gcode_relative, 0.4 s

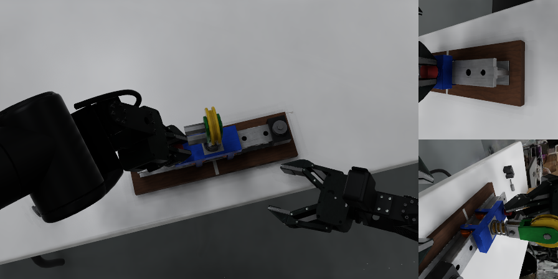R 325 -74 44, 44 79 -42, 87 -49 0, 68. L 415 82 95, 2 -50 -87, 100 5 -1, 18. Camera 212 70 825, 27 -5 -96, -19 -98 0

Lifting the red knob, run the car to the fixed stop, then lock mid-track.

T1 G91 G1 X0.0 Y0.0 Z0.0 A0.0 B0.0 C0.0 S68.8
T2 G91 G1 X-0.1 Y0.5 Z5.3 A0.0 B0.0 C0.0 S0.0
